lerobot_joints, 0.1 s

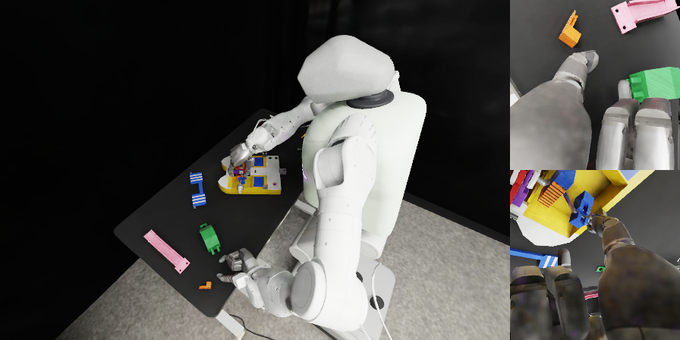R joints 70 -19 1 83 -123 22 -16, 432 80 106, 6 3 -100, -85 -52 -7, 46, tips -51 -69 199, -48 -126 200, -24 -79 96, -4 -83 91, 16 -88 80. L joints -34 -67 74 91 130 2 -39, 253 467 51, 82 50 -27, 50 -86 -6, 40, tips -47 70 198, -46 120 199, -25 76 100, -5 79 94, 14 83 85. Camera -22 656 935, 36 -57 -74, -84 -54 0
{"right_j1.pos": 70.4, "right_j2.pos": -19.0, "right_j3.pos": 1.4, "right_j4.pos": 82.8, "right_j5.pos": -123.3, "right_j6.pos": 21.8, "right_j7.pos": -16.3, "right_grip.pos": 49, "right_thumb_x.pos": -50.8, "right_thumb_y.pos": -68.6, "right_thumb_z.pos": 199.4, "right_index_x.pos": -48.3, "right_index_y.pos": -125.9, "right_index_z.pos": 200.2, "right_middle_x.pos": -23.9, "right_middle_y.pos": -78.6, "right_middle_z.pos": 96.1, "right_ring_x.pos": -4.3, "right_ring_y.pos": -82.7, "right_ring_z.pos": 90.5, "right_little_x.pos": 16.4, "right_little_y.pos": -88.1, "right_little_z.pos": 79.7, "left_j1.pos": -33.9, "left_j2.pos": -66.8, "left_j3.pos": 73.6, "left_j4.pos": 90.8, "left_j5.pos": 130.4, "left_j6.pos": 1.7, "left_j7.pos": -38.6, "left_grip.pos": 43, "left_thumb_x.pos": -46.8, "left_thumb_y.pos": 70.3, "left_thumb_z.pos": 198.5, "left_index_x.pos": -46.4, "left_index_y.pos": 120.5, "left_index_z.pos": 198.7, "left_middle_x.pos": -24.9, "left_middle_y.pos": 76.5, "left_middle_z.pos": 99.5, "left_ring_x.pos": -4.7, "left_ring_y.pos": 78.7, "left_ring_z.pos": 94.2, "left_little_x.pos": 14.1, "left_little_y.pos": 82.5, "left_little_z.pos": 84.6}

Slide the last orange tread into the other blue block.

{"right_j1.pos": 70.4, "right_j2.pos": -19.0, "right_j3.pos": 1.4, "right_j4.pos": 82.8, "right_j5.pos": -123.3, "right_j6.pos": 21.8, "right_j7.pos": -16.3, "right_grip.pos": 52, "right_thumb_x.pos": -50.4, "right_thumb_y.pos": -69.3, "right_thumb_z.pos": 199.2, "right_index_x.pos": -48.1, "right_index_y.pos": -125.2, "right_index_z.pos": 200.1, "right_middle_x.pos": -23.9, "right_middle_y.pos": -78.6, "right_middle_z.pos": 96.1, "right_ring_x.pos": -4.3, "right_ring_y.pos": -82.5, "right_ring_z.pos": 90.7, "right_little_x.pos": 16.3, "right_little_y.pos": -88.2, "right_little_z.pos": 79.6, "left_j1.pos": -35.4, "left_j2.pos": -64.9, "left_j3.pos": 77.1, "left_j4.pos": 89.8, "left_j5.pos": 130.1, "left_j6.pos": -2.1, "left_j7.pos": -38.5, "left_grip.pos": 42, "left_thumb_x.pos": -46.9, "left_thumb_y.pos": 70.2, "left_thumb_z.pos": 198.5, "left_index_x.pos": -46.4, "left_index_y.pos": 120.6, "left_index_z.pos": 198.7, "left_middle_x.pos": -24.9, "left_middle_y.pos": 76.5, "left_middle_z.pos": 99.5, "left_ring_x.pos": -4.8, "left_ring_y.pos": 78.7, "left_ring_z.pos": 94.1, "left_little_x.pos": 14.1, "left_little_y.pos": 82.5, "left_little_z.pos": 84.6}
